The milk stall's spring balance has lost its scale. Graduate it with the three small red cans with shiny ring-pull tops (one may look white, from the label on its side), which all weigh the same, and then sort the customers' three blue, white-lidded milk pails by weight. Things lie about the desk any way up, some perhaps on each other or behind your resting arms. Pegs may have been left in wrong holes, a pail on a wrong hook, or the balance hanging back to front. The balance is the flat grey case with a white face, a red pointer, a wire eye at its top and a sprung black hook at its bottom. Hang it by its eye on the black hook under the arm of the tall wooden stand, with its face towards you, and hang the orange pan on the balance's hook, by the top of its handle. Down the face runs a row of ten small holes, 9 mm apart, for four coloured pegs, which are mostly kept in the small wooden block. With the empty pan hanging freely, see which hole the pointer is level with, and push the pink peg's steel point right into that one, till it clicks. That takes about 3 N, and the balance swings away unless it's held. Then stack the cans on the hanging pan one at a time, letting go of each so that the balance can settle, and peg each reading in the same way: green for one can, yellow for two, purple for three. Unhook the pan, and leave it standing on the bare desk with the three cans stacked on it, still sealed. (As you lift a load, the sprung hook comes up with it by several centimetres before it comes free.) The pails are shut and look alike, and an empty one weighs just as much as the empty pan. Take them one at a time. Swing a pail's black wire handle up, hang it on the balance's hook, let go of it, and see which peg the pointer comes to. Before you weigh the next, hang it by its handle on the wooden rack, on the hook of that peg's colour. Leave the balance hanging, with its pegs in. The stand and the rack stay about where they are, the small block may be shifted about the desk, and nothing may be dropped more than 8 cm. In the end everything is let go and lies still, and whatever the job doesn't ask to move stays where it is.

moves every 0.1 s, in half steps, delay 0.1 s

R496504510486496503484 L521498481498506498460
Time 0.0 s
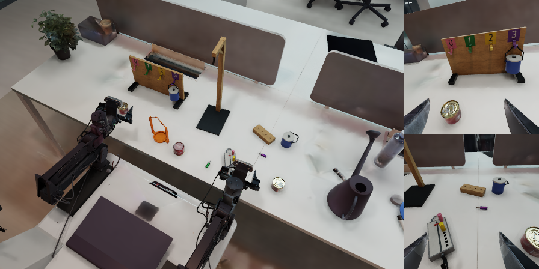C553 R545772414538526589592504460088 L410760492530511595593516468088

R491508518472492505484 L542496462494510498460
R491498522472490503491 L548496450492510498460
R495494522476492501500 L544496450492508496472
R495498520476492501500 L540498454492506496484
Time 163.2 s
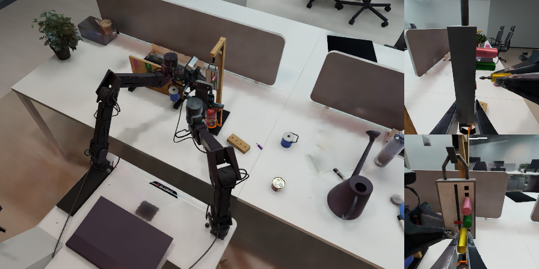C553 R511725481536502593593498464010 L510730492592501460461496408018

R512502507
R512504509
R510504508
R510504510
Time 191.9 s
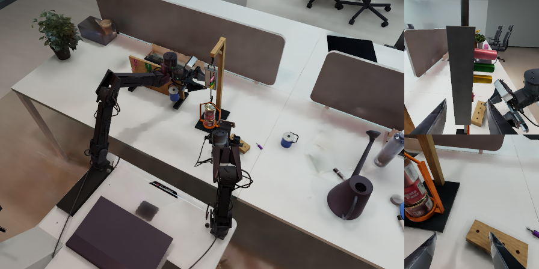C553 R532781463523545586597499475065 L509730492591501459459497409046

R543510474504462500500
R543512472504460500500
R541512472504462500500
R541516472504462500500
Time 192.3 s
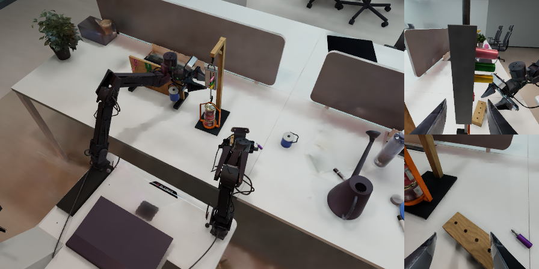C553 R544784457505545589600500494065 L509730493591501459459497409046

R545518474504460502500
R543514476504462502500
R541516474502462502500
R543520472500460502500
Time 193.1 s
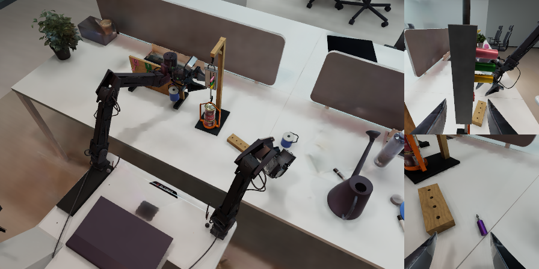C553 R567791449470544585594500533065 L509730493591501459459497409046

R515508483502474508500
R509504488504478508500
R506502492504482508500
R506498494504486508500
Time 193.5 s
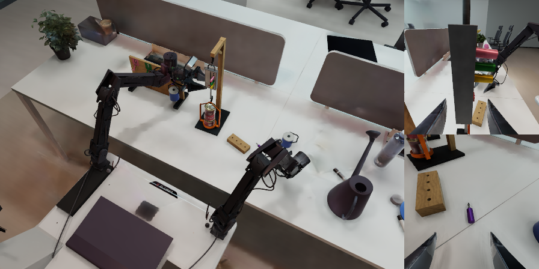C553 R574795447459545579589500546065 L509730493591501459459497409046

R504496496506488510500
R502494498506490510500
R500494498506492510500
R502492498504492510500
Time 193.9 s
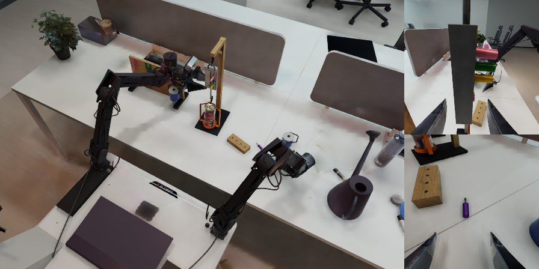C553 R577796447453545576585500552065 L509730493591501459459496409046

R504492498504492510500
R498490498504494510500
R492488498506498510500
R492488498506500510500
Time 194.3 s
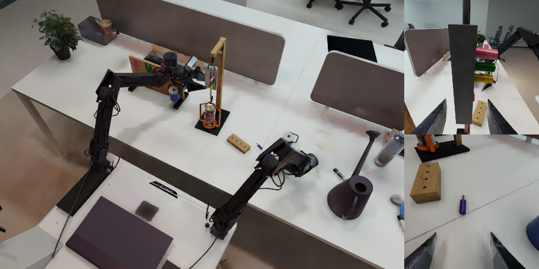C553 R579797447450545574583500556065 L509730493591501459459496409046

R492488500506500510500
R492488500504500510500
R492486500504500510500
R494490500504502506500
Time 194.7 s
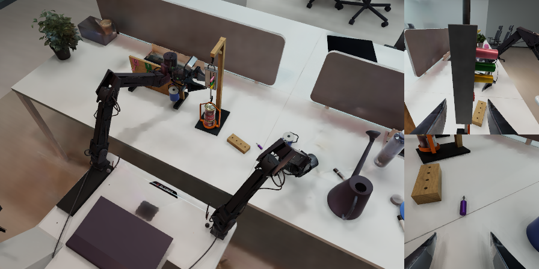C553 R579796447449543575583500556065 L509730493591501459459496409046

R498494500
hold
R502494502
R500496500
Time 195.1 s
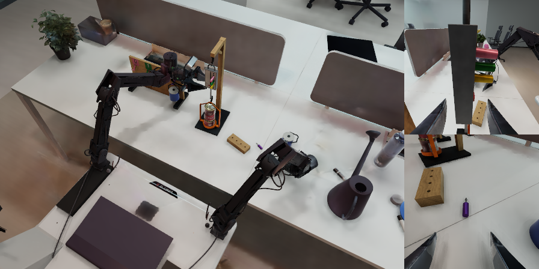C553 R578796446449542575583502556065 L509730493591501459459496409046

R500496500
hold
hold
hold
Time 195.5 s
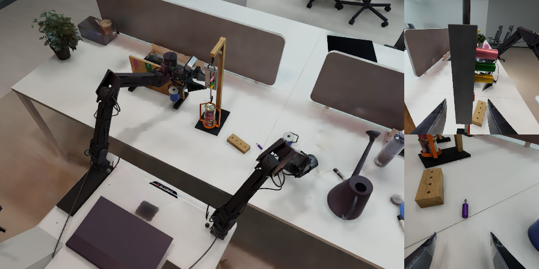C553 R578795447449541575583502555065 L509730493591501459459496409046

hold
R500500500500500500460
R500500500500500500460
R500500500500500500471
R500500500500500500490
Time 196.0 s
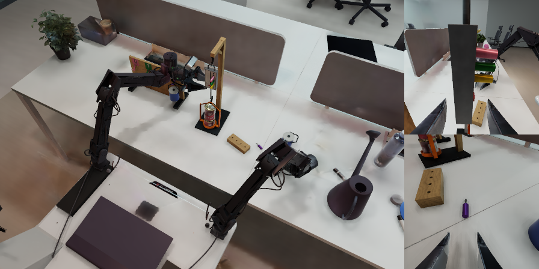C553 R578795446449541575583502555029 L509730493591501459459496409046

hold
hold
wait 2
R487508517
R479512533
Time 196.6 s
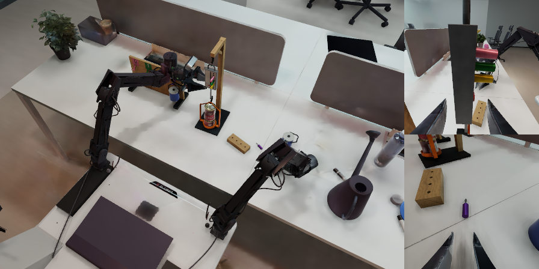C553 R578796447449541576584502555023 L509730493591501459459496409046

R474514539500498500500
R487508523
R493508516
R493512516
